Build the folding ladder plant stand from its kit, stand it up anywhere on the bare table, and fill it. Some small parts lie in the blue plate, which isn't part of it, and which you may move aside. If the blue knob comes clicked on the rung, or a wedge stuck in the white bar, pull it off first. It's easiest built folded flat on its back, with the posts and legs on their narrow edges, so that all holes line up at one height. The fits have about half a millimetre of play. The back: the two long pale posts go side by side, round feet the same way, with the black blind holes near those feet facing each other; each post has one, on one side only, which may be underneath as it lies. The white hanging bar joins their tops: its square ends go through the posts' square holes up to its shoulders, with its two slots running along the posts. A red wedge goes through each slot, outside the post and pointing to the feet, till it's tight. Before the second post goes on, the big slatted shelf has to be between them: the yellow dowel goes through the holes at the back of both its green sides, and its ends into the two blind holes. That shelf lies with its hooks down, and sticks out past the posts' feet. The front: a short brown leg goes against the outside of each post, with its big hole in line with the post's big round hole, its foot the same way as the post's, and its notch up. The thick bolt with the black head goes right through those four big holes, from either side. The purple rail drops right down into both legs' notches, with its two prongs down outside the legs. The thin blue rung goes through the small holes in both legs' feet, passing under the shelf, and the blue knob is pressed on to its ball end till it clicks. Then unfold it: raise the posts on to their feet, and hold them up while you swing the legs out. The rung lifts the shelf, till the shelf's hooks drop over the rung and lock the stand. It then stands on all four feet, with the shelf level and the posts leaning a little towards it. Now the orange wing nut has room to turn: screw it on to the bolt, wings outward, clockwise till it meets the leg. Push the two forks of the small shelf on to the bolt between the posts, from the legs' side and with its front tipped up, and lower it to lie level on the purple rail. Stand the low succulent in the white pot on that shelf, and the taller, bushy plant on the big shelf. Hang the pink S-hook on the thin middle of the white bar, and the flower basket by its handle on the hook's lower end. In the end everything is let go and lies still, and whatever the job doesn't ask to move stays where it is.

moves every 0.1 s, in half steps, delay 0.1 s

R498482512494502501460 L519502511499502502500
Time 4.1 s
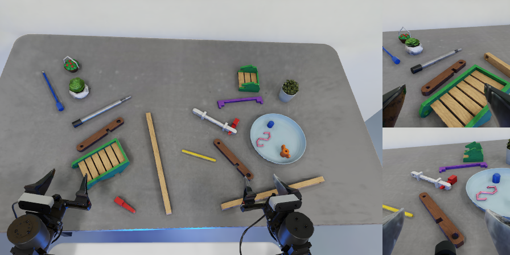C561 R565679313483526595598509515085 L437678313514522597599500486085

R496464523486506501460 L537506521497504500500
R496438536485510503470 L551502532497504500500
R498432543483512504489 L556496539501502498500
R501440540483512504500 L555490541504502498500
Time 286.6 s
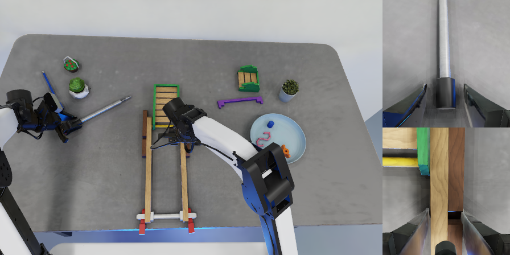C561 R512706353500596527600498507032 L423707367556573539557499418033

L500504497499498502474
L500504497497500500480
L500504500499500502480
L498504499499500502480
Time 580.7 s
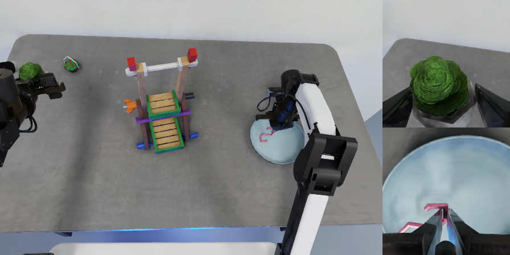C561 R589697361501600497600499507004 L422633357489547588598492516064

L514480455498496496490
L523478444498496496490
L531474429497496495490
L517480454
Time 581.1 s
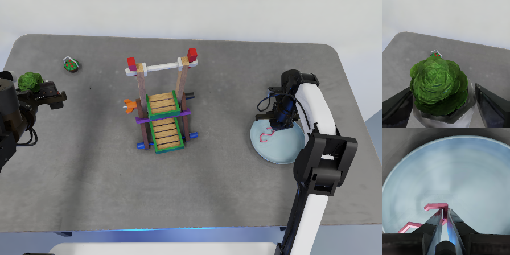C561 R589697361501600497600499507004 L427629345490548587598489518064

L525490461494500495490
L543494455491502495490
L556490445490506494490
L561496465490506497490
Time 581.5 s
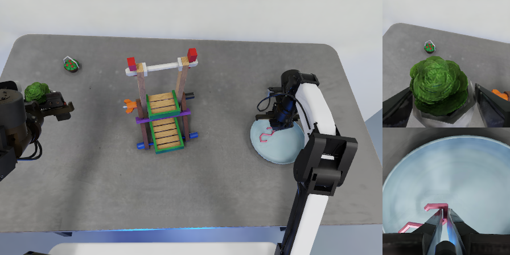C561 R589697361501600497600499507004 L434628338493553585598487516064

L567506483488506498490
L570510494487508500490
L541504495493504499490
L538504501494502501490
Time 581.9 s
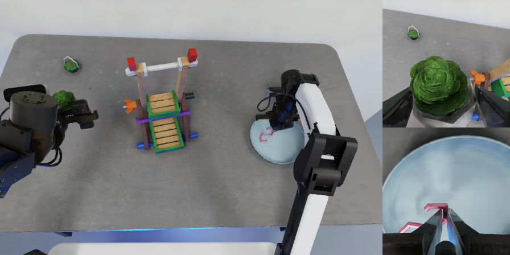C561 R589697361501600497600499507004 L447630335499560580599487511064

L550506508496504502490
L568512515495508503490
L542506509
L538504511500502503490
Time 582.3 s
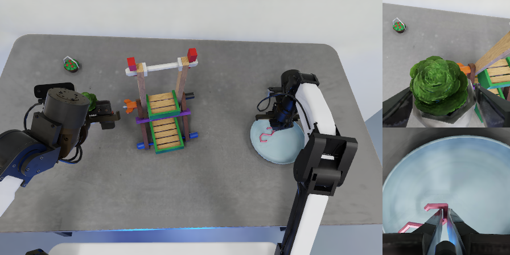C561 R589697361501600497600499507004 L458633337503564577599489506064

L548506514500502503490
L564512520499504504490
L541508513
L538508514
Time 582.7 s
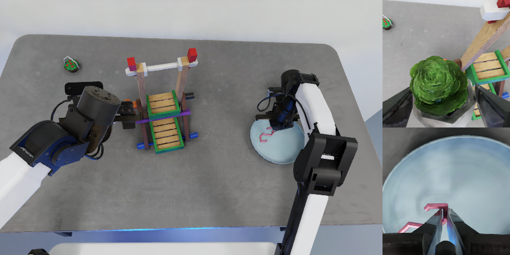C561 R589697361501600497600499507004 L468637339504567574600491503064

L547506519505498504490
L563516524
L540510515503500503490
L536506517506498502490
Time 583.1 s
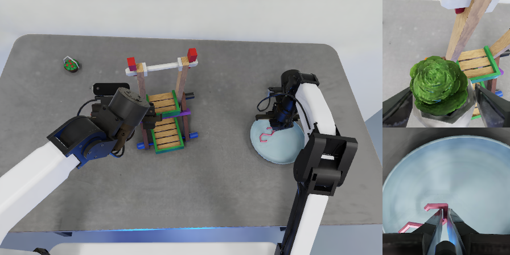C561 R589697361501600497600499507004 L478642342503568573600494501064

L545510522507496504490
L561524527506496505490
L537514518505496504490
L533510523510492503490
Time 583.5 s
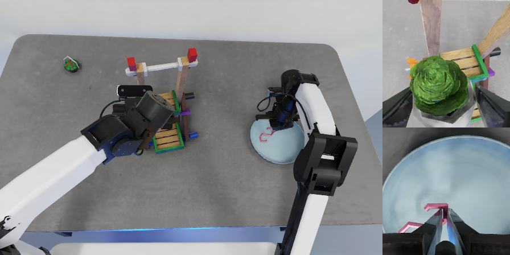C561 R589697361501600497600499507004 L488647345502567574600497501064

L537514531515490504490
L552528538516488506490
L532514524510492503490
L516506537519482503490
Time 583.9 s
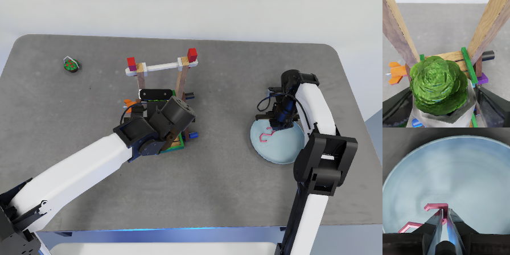C561 R589697361501600497600499507004 L496653350497564577600500504064

L508506553529472503490
L498518561529470506490
L486514554523474504490
L479496540517482501490
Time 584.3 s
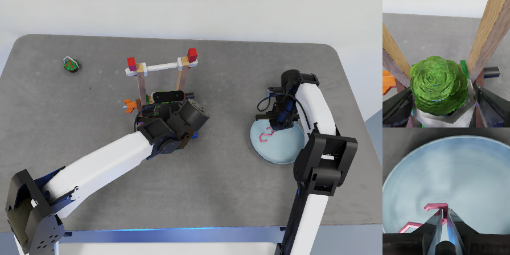C561 R589697361501600497600499507004 L499658359485554583599501517064

L481498531511488499490
L487504525507494501490
L489510522
L490510518
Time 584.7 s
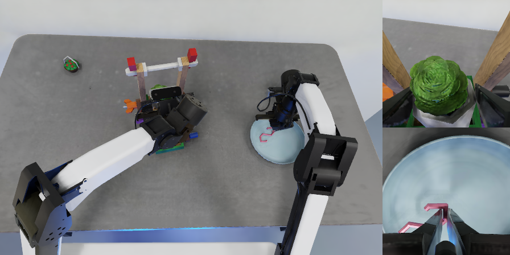C561 R589697361501600497600499507004 L497659365481549585597499523064

L493506515
L494506513
L494508513
L493510512
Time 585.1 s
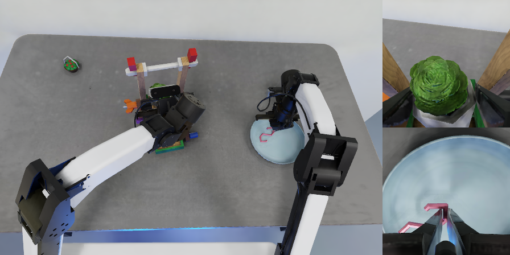C561 R589697361501600497600499507004 L496661368480548585597499523064

L493510512
L495506509
L496502505
hold
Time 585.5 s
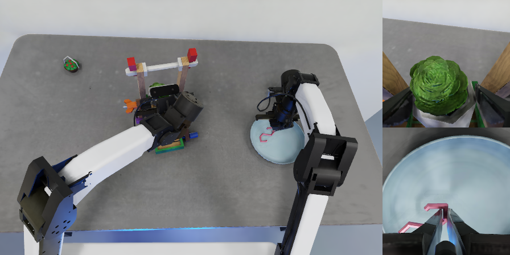C561 R589697361501600497600499507004 L495662369480548585597499523064

hold
hold
hold
hold
hold
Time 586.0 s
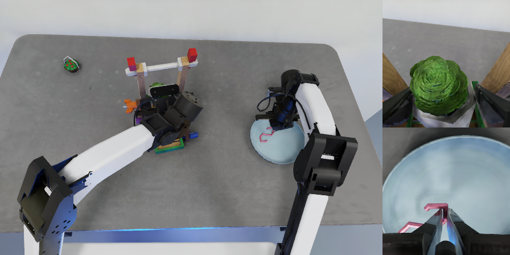C561 R589697361501600497600499507004 L495663369480548585597499523064

hold
hold
hold
hold
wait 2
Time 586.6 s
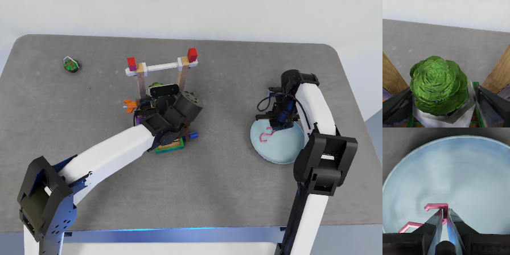C561 R589697361501600497600499507004 L495662369480548585597500523064

R497480497502502501496 L500506500
R494460495500504503496 L500514500
R472466484499516507496 L500518500
R451484472498530512496 L502518501
R434488463496538515496 L502516501
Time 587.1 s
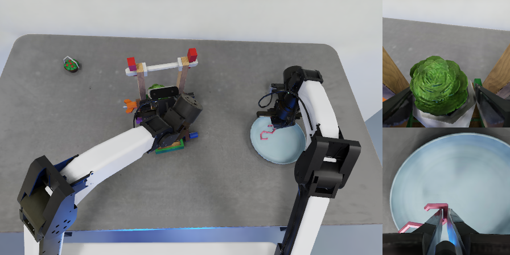C561 R586692359499600497600501502004 L495665369480548585597500523064

R432478466500542516496 L502516501
R435468469501542514496 L502510501
R436464470500542516496 L503506500
R457476482499530510496 L501506498
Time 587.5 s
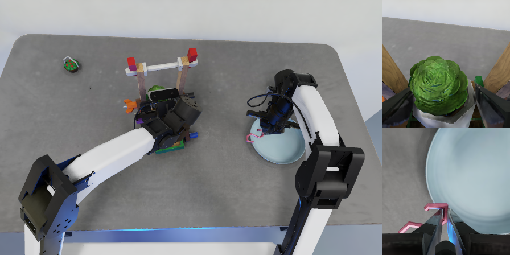C561 R574687353490599498597509479004 L495666370479547586597499524064

R457476480497530510496 L501506498497502500514
R451472472497534510496 L501506498497502500510
R460476477498526509496 L501508498497502500508
R458472478499528510496 L501508498
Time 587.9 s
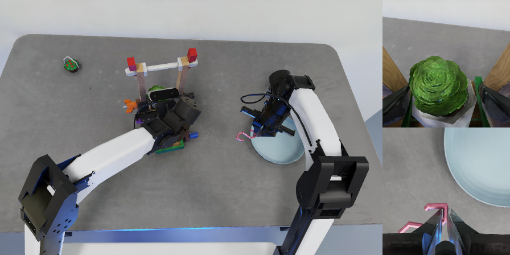C561 R566682349484599499591515461004 L495666370479547586597499524074

R452472473498534512496 L501506498
R460474479499526510496 L501506498
R456474481498528512496 L504498485
R451472475497534510496 L507488472
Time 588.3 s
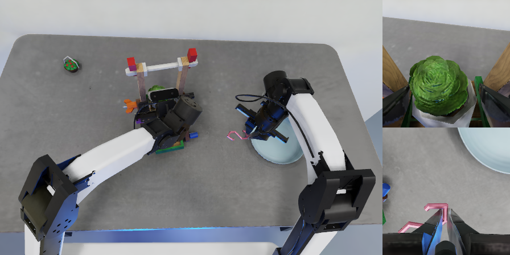C561 R558677345478598502582520447005 L495666370479547586597499524074

R460476479498526509496 L508490475
R457472480499528510496 L509490471
R454472477498534512496 L508488465
R463474482499526507496 L506488471
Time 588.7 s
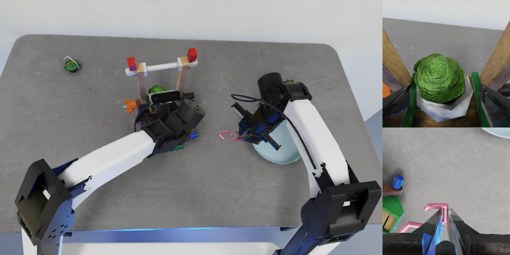C561 R551671340473596505571523433005 L496663365479547586597500523074

R460474482499528510496 L507488470
R452472476498534512496 L507486467
R461474481498526509496 L509486471
R459472481498530509496 L491472474
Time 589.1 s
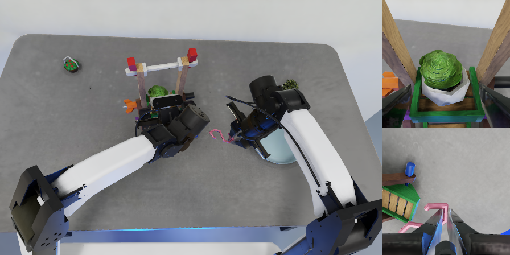C561 R542666336468594509557527422005 L497660360480547586597500523074

R452470476497536510496 L471458473496500499500
R448466475499536510496 L449466468493502499500
R459472481499534510496 L435492466492504501500
R472482487499528507496 L442512472490506502500
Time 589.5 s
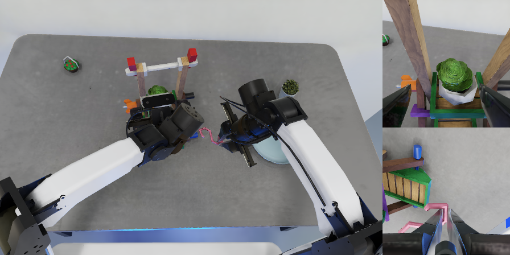C561 R533660331464592514540529413005 L490652355480547586597499524074

R479484490499522504496 L463534479492506501500
R485488496500516503496 L479550485494506498500
R490492497502512501496 L486552488494504498500
R494494501503508500496 L494540492
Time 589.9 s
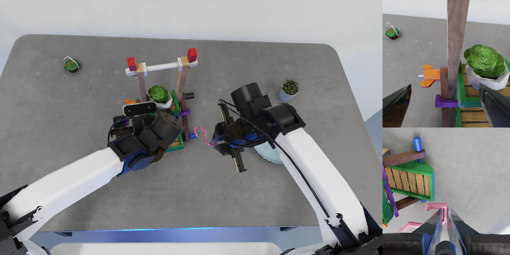C561 R529657329462591518529530409005 L482658351480550584597501523074

L497532495
R502502504 L498524496
R502502504 L507512495499508504460
R502502504 L511502493502512510460
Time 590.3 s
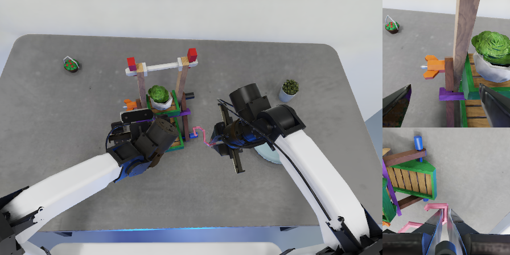C561 R529656329462591519526530408005 L480663350480550584597501522067

R503502503 L516500490505516519467
R503502503 L516496490508516522486
L516496490506514521495
L516494493507514519500
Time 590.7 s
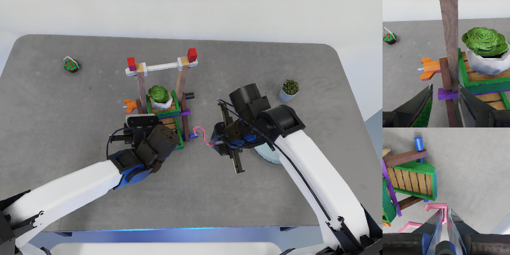C561 R529656329463591519526530408005 L482663349482545588598511515027

L516496493508516522500
L518496491508516522500
L514496493506512515500
L508496496502506507500
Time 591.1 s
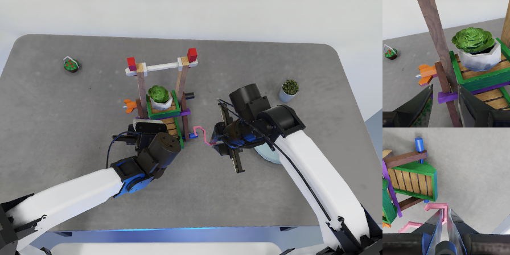C561 R529656329463591519526530408005 L484662348484538591597523508027

L504500498
L504502498
L505502497
L505502497
L505502497
L504502498
L504504498
L504502498
L504502498
L504502498
L504504498
L504502498
L512500495503512513500
L519498490508520525500
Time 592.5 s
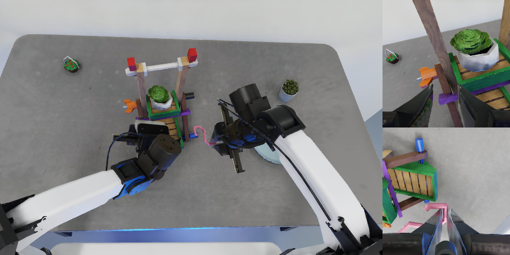C561 R529656329463591520526530408005 L485662347484536592596526506027

L526494488513524532500
L525488489514522533500
L525486489516522534500
L522486490516522534500
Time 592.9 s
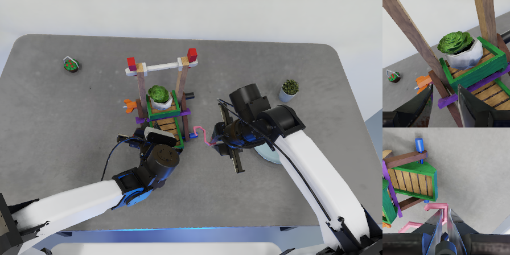C561 R529656329463591520526530408005 L489661345492526596588546495027

L523486488516522534500
L526488488516524534500
L529490488515526536500
L530490489515526536500
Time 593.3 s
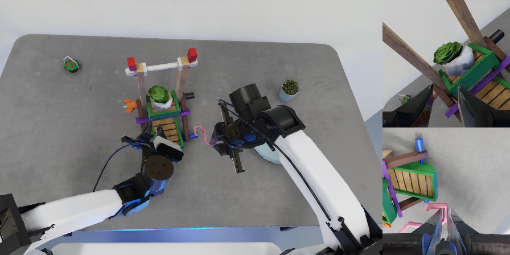C561 R529656329463591520526530408005 L491659343498517599577563491027

L529490488513526534500
L529490488514526533500
L529490488516526534500
L530490486516526534500
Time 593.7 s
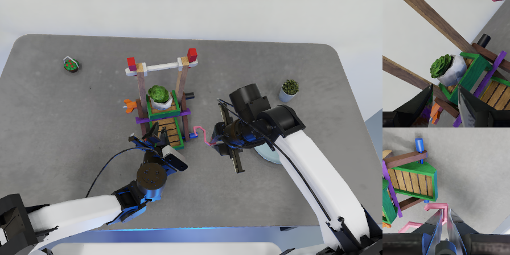C561 R529656329463591520526530408005 L495658341509510599560579487027

L530492486515526536500
L528492485515526536500
L528492485516526534500
L530490483516526534500
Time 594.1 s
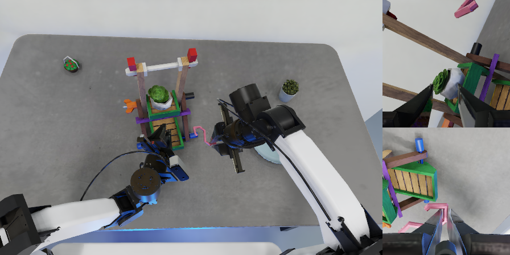C561 R529656329463591520526530408005 L499656339522505598539591487027

L530490483516526534500
L527490483516526534500
L527492483515526536500
L526494485515526536500
